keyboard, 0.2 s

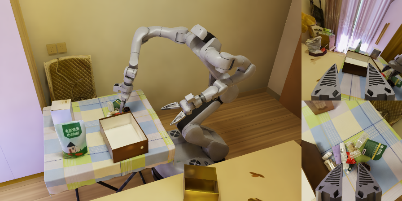R -221 1212 1658, -23 97 5, 22 0 98, 57. L 104 1049 1352, -89 34 -30, -40 -30 87, 119. Camera 1286, 0 56 83, 100 0 0

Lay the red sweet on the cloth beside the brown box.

R> a2 f13 w2 e1
